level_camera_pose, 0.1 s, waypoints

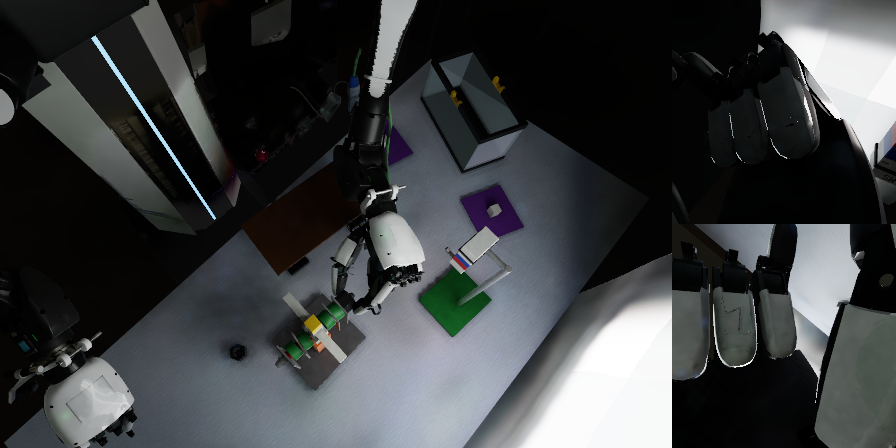R -364 728 -29, 8 99 7, -62 -1 78, 46, tips 39 103 69, 40 33 75, 23 74 8, 39 72 -5, 53 72 -17. L 20 681 136, -70 8 -71, 68 -24 -69, 28, tips 30 -99 71, 31 -45 74, 19 -74 9, 32 -73 -5, 47 -73 -20. Camera 857, 0 93 36, 100 0 0
R409682243508599507438499578046t500500500i500500500m500500500r500500500l500500500 L505670284430508429568476431028t500500500i500500500m500500500r500500500l500500500

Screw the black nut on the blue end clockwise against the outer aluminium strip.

R409682243507600507438499578050i500501500 L505671284431506428561450438014t500499500
